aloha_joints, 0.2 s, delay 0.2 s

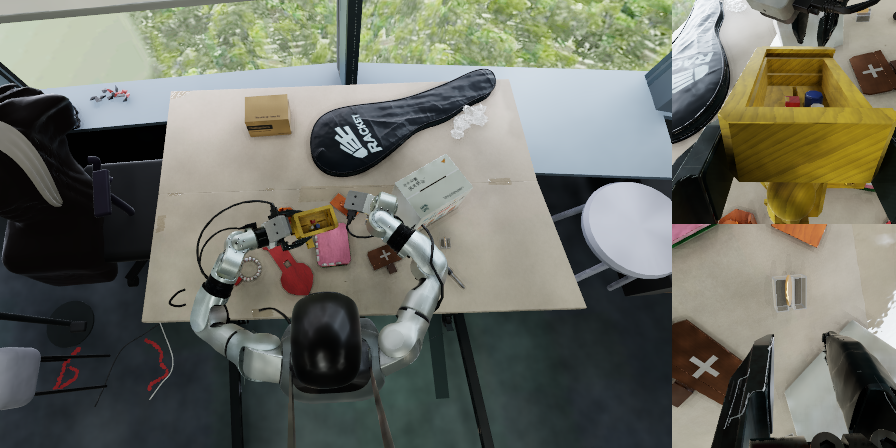R joints -85 -46 64 11 2 67 72, 355 -140 87, 19 4 -98, 92 -36 16, 29. L joints -42 57 -14 -14 -37 29 -49, 314 52 161, 33 -88 -35, -94 -27 -23, 62. Camera 3 -15 1039, 33 -2 -94, -6 -100 0
[-0.729, 0.992, -0.252, -0.236, -0.648, 0.512, -0.859, 0.76, -1.481, -0.806, 1.110, 0.189, 0.043, 1.173, 1.254, 0.35]

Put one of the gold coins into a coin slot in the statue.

[-0.729, 0.992, -0.252, -0.236, -0.648, 0.512, -0.859, 0.26, -1.474, -0.799, 1.096, 0.201, 0.041, 1.187, 1.236, 0.37]
